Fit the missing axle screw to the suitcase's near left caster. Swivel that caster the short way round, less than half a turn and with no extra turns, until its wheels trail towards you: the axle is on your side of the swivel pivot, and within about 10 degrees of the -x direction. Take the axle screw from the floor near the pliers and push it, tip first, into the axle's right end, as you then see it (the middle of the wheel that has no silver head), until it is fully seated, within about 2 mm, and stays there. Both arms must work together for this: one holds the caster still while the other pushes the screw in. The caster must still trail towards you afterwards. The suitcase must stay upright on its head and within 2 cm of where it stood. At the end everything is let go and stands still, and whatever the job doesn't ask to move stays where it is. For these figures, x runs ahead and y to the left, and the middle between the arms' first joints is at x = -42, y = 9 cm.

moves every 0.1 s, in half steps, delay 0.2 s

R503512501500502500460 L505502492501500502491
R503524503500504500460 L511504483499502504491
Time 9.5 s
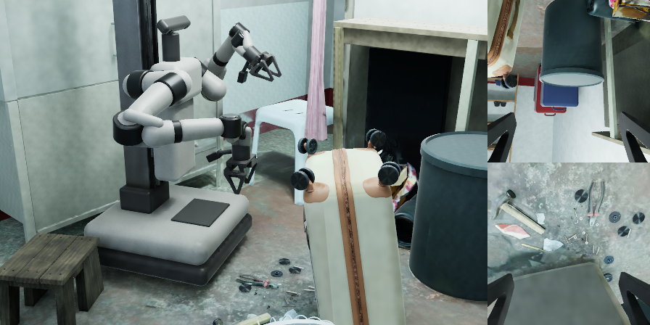C520 R498671658503600499533500595090e422611622 L530605761572563472536501593089e461622828

R503532503500506500460e504502501 L515504477499502504494
R501534504501506502463e506494500 L515504477501502504500
R507524502499506498479 L513504476
R513520495499506496493 L513504476501502504500
R508526505502504499500 L513504476501504504500
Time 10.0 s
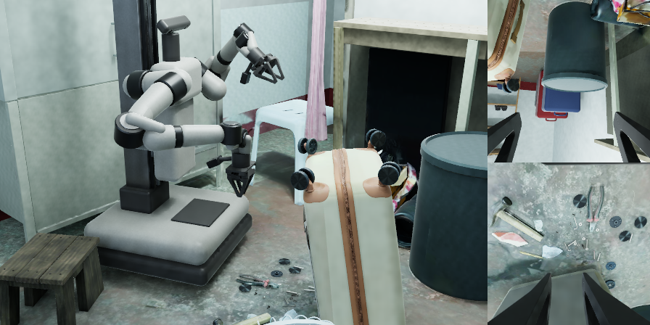C520 R498678659501600499536501593021e422613623 L533607757569566471536503593080e465619828

R504526505502504499500e507500502 L512500481
R502528506502504499500e506494500 L513498483499500503500
R509522501499506498500 L514500480499500504500
R513524495497508499500 L515502477499502504500
R506528506 L518498479
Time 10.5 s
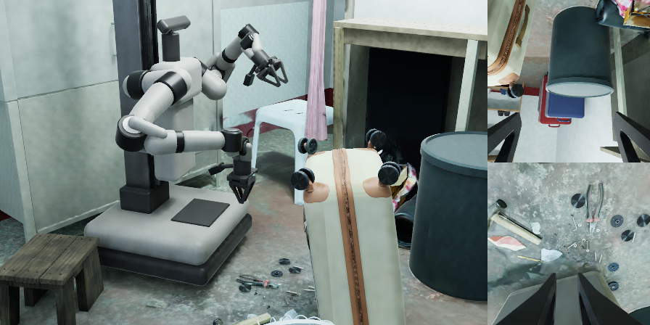C520 R499684660501600499540500592018e423615624 L535609751565570470538504592080e470615829

R503532503500504500500e506508504 L518498481499502503500
R501532504500506500500e505504502 L516500479499502504500
R507526502501506497500 L516498479501502504500
R513518500 L513498483
R505524502502506499500 L515498482499500503500
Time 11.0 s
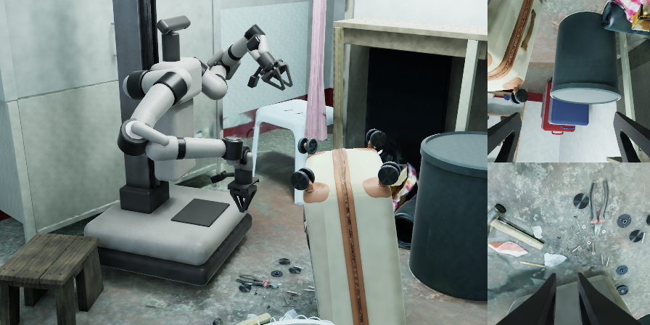C520 R500692660501600499544501590018e424619625 L539611746561573469540505592080e475609828

R504528505502506499500 L514500480499500504500
R506530504500506500500 L516500479499502504500
R506530506502506499500e508512505 L515498477
R505530507e508510505 L515500477499500503500
R508528504500504500500 L515500477499502504500
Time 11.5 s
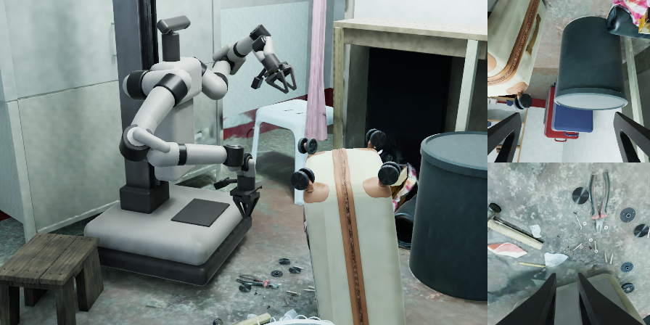C520 R502698660501600499548501588018e425624627 L542613741558575469541506591080e480604827

R513524502499506498500 L517500477
R508522504501506497500 L515496482501500502500
R501526504502504499500 L510498481501502504500
R503530503500506500500 L511498479
R506530504500506500500 L510502475498502505500
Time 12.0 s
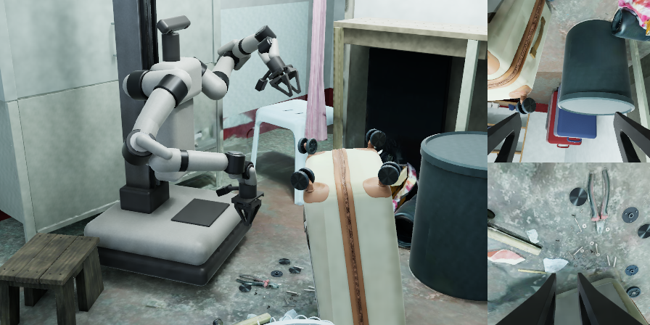C520 R503704661501600499552501586018e426628629 L545615735554578469542507590080e485598825

R505530509502506499500 L510504475
R505532507 L513502476499500504500
R505532507502506499500 L510502475501502504500
R503532508 L513502476499502504500e521486482
R503526508502504499500 L510500479e518492485
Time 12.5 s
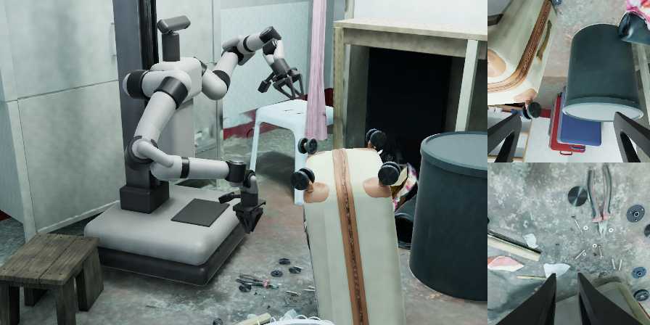C520 R504712661501600498556501583018e427633631 L547617729550580468544509590080e489593822

R503526508502504499500 L508508480499502503500
R505528507502506499500 L504510477
R505532507502506499500 L506506475498502501500
R505532507502506499500 L506506475496502501500
R505530509 L506506476
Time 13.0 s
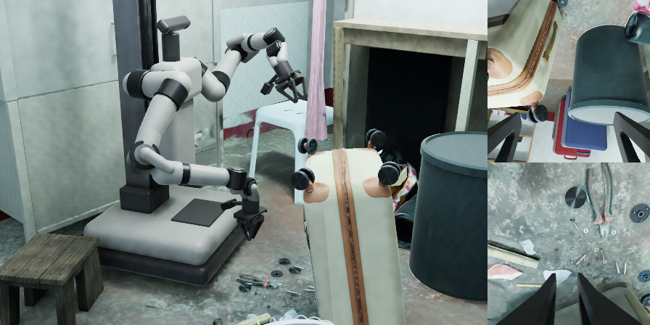C520 R505718662500600499559501581018e428638634 L549618724548581466546510588080e493589819

R505530507499504498500 L506506476498502501500
R505530509499506498500 L508504476497502499500
R503526508 L508504480
R503526508502504499500 L503506480496502499500
R504528505502506499500 L502506476495504498500
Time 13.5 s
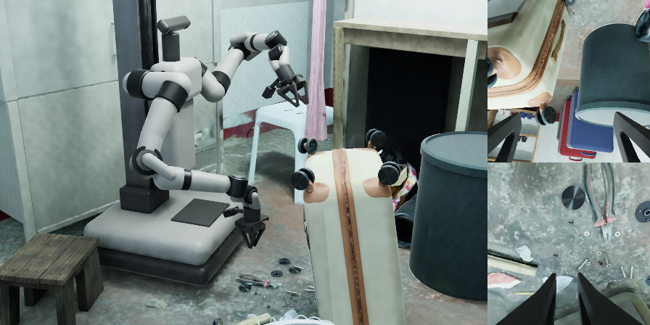C520 R506726663501600498563501578018e429642638 L550620718547581464548511587080e497587816

R505530507502506499500 L502506476496504495500
R505530507502506499500 L499506475495504493500
R506530506502506499500 L497506474495504493500
R506530504501508497500 L494510472496504495500e505488492
R506530504499508498500 L494510472496504495500e507486491
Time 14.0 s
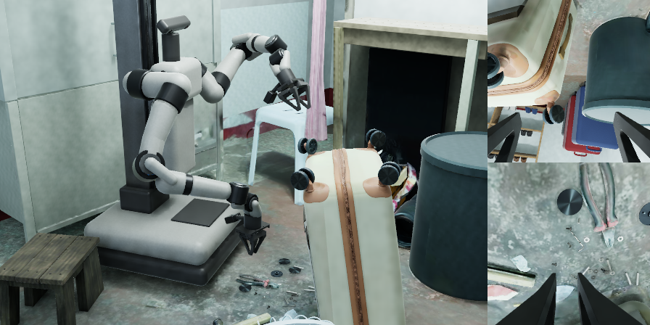C520 R507733664500600499566501575018e430646641 L550622712548578460550513586080e499586814

R506524504 L496506478496504495500
R508524504502504499500 L496500478496504495500
R508526504 L494504477496504495500
R508528504501504497500 L490508472496504495500
R508526504 L489512474496504495500
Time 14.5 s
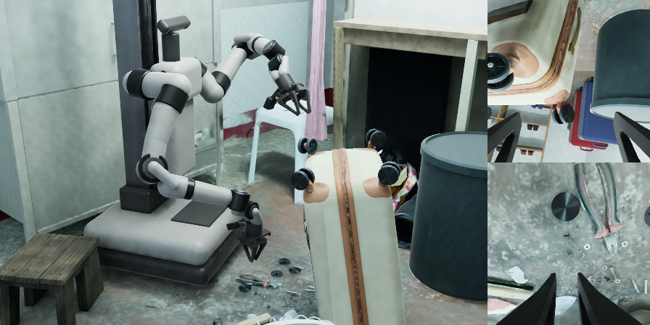C520 R507740665499600500570501571018e432650645 L550624706550575456553514584080e500585812

R508528504499504498500 L490510474496504495500
R507530502499506498500 L490508474496504495500
R508528504501506497500 L490508474496504495500
R507522502 L490506478496504495500
R506524500500504500500 L490508478496504495500e507486489
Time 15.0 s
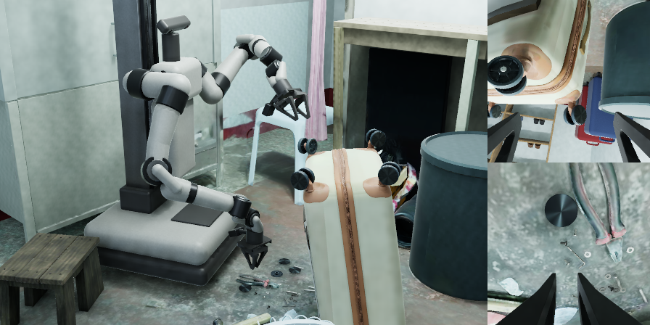C520 R508747666499600499572501569018e434653649 L548627700552571452555514582080e502585809

R508526499499506498500 L491506476496504495500e508484486
R510526503501506497500 L490506474498504494500
R511526500501506497500 L490502474495504493500
R508528499499506498500 L488506472496504495500
R511526500499506498500 L487512475497504497500
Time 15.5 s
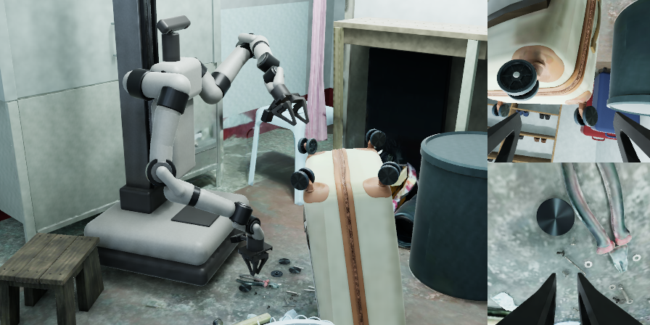C520 R509754666499600500575501566018e437655653 L547629694553568449558515580080e504583806

R511524502501506497500 L489508474496506495500
R509522501 L490506478496504495500
R511512496 L488508479496504495500e507486485
R512506493 L489506481498504494500e506482483
R511504494 L491506482
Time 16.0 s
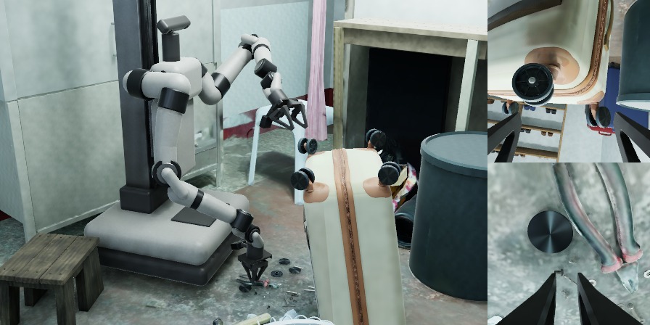C520 R508761668498600501578501563018e440657657 L545632689554564445561515578080e507583803

R507504495 L495498481496502495500
R507504495 L496500482496502495500
R509504495 L495500485
R508502493 L493504488497502499500
R509500495 L496500489
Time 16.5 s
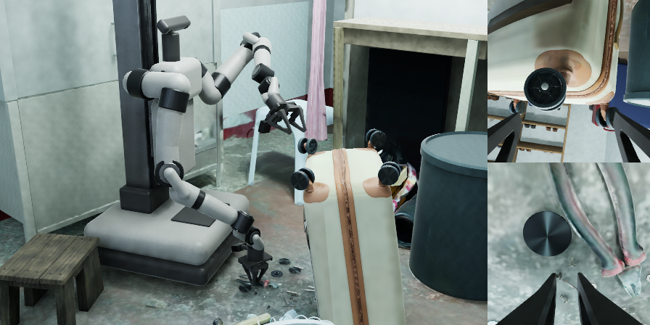C520 R509763667498600501578501563018e442657658 L543634685555562443563515576080e509581799

R507500495 L498500490497502497500e502484489
R507502495 L498498488e503482486
R506502494 L496498489
R506500494 L494496489499502496500
R509500495 L497496491
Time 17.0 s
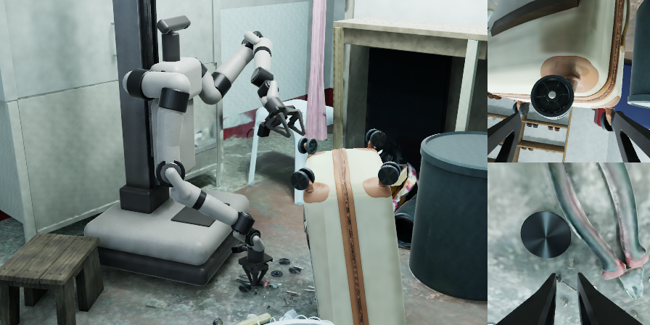C520 R509764667498600501578501563018e443657659 L542636682554561442564515575080e510580797

R509500495 L498496490497500497500
R507500495 L498498488
R506500494 L499498492499500496500
R506504494 L501496496e501486491
R508506493 L501494497e498486494
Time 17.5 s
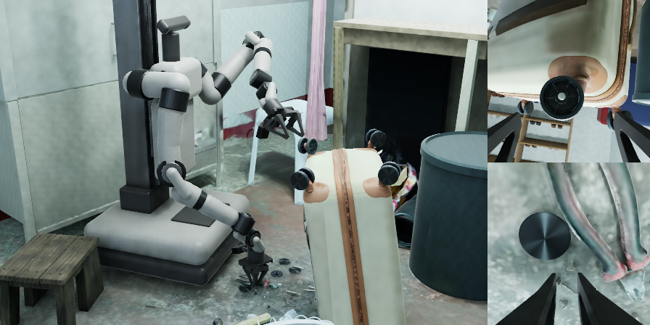C520 R509765667498600501578501563018e444658659 L541636680555559440565515574080e511580795

R507504495 L497496499
R509500497 L497496499
R508498497 L497496499
R507498495
R507496495
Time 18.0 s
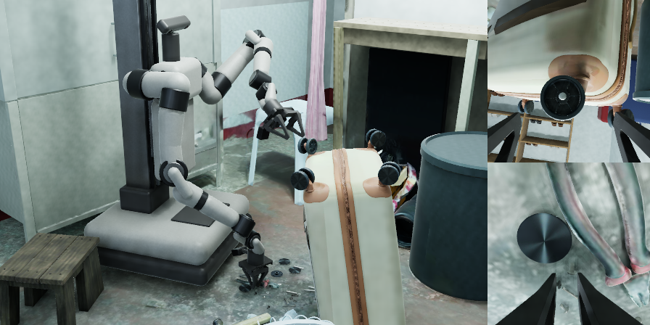C520 R509767667499600501578501562018e445658660 L541636679556558440565514574080e511578794

R507496495
R506496494
R504498494
R503498497
hold
hold
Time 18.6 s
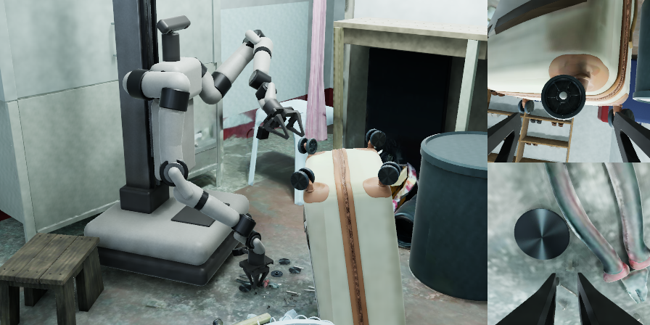C520 R510766667499600500578500562018e445657660 L541636679556558440565514574080e511578794

hold
R500504500500502500500 L505504496500500500493
R502506499 L509508490500500500493
R502506499 L510510488500500500495
R506504500 L515508488
R508504499497502499500 L514512491
R506504500 L514510491
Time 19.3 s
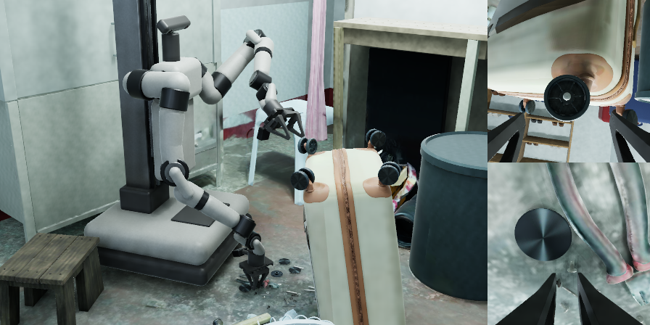C520 R510767667499600500578500562018e446657661 L542636677555558440565514574073e512578792

R505504502 L512508491
R502506499 L512508491
R503502497 L509506495e502490489
R506500498 L509506497e502488489
R506502498 L509504495
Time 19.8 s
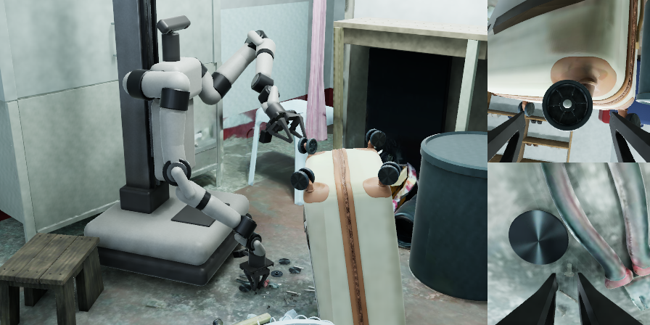C520 R510768667499600500578501562018e448658662 L543638676555558440565515574073e513578789

R506504498 L506506494
R504504499 L511508494
R504502501500502500500 L512506493
R504502501 L511506494
R504502499 L509508495
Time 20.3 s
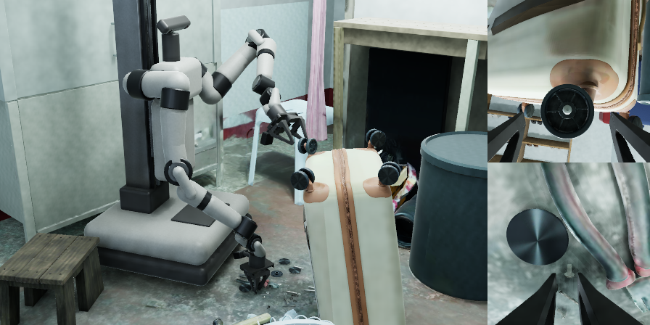C520 R510769667499600500579501562018e449657662 L544639674555558440566514574073e513577787

R504502499 L511508494
L512508493
R504502501 L511506496
R504502501 L509506497
L508504497
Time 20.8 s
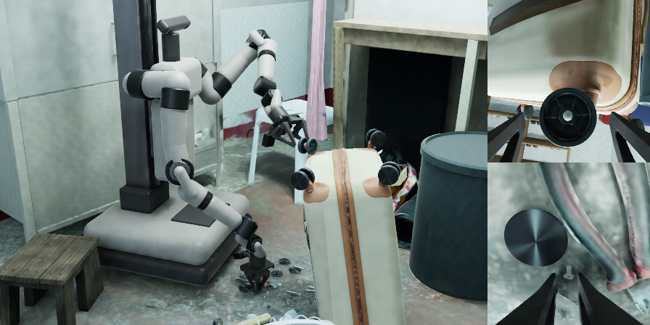C520 R511770667499600500579501562018e450657663 L546640673555558440565514574073e514577785

L506504500
L506502500
L506502500
L504502501
hold
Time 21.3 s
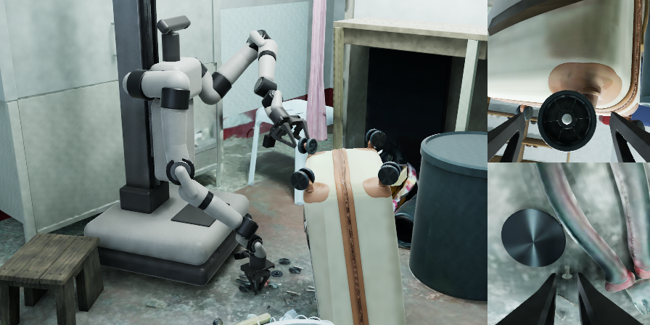C520 R511770667499600500579501562018e450657663 L546641673555558440565514574073e514577785

hold
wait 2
R498500501500502500495 L500500500498500501495
R498502501500502500495 L500500500498500501495
R496502501500500500495 L500500500500500500495
R496500501500500500495 L500498500500500500495
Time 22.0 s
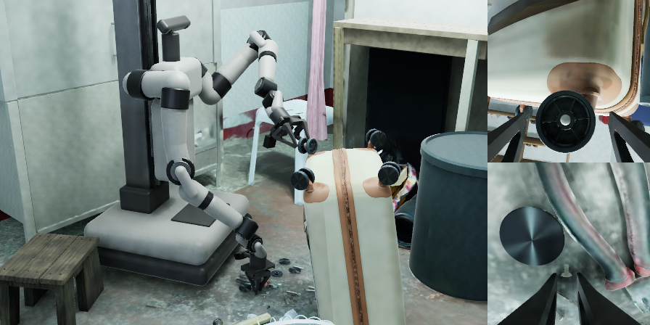C520 R511770666499600499579501561015e450657663 L546641673555558440565515574069e515578785

R496500501500500500495 L500498500500500500495
R497502503502500499495 L500498500500500500495
R496504501501500502495 L500500500500500500495
R496502501501500502495 L500500500500500500495
R496502499500500500495 L500500500500500500495
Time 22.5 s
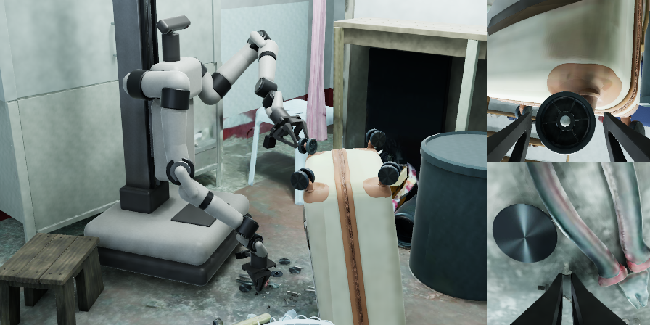C520 R512769667500600500579500561007e450657663 L546641673555558440565515574060e515578785

R498500501500500500507 L500500500500500500495
L500500500500500500495
L500500500500500500495
L503500501500500500495
L503500501500500500495
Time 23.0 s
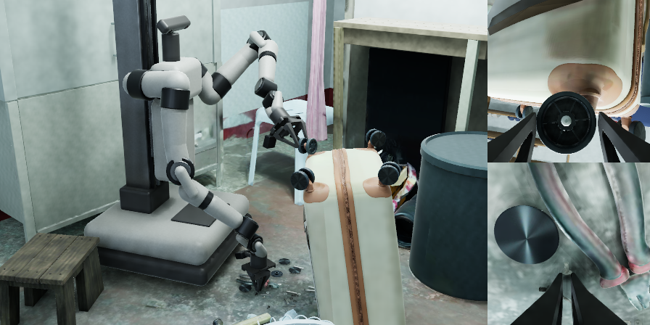C520 R512770667500600500579500561007e450657663 L546641672555558439566515574052e515578785

L503500501500500500495
R498500501500500500514 L503500501500500500495
R498500501500500500507 L503500501500500500507
hold
R502498495
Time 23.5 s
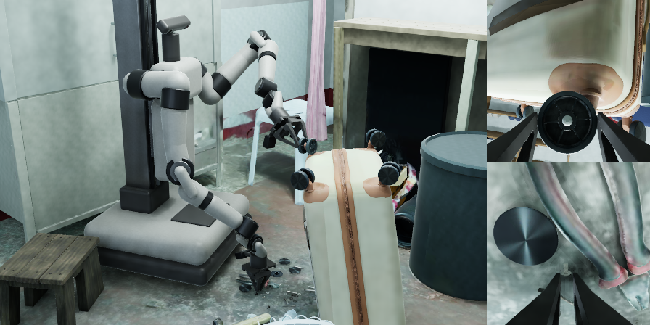C520 R512770667500600500580499561013e450657663 L546641672555557439566515574051e515578785

R505498496
R503498497
hold
R500500500
R501502502
R499502503
R499502503
R497502503
R498502505
R499500504
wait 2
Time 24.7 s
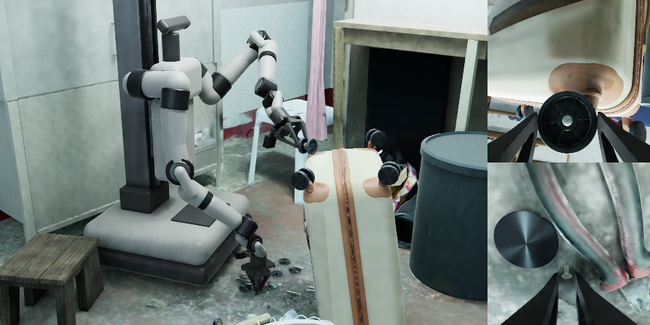C520 R512770668500600500580500560014e450658663 L546641672555557439566515574051e515578785

R496502501
R496502501
hold
hold
hold
hold
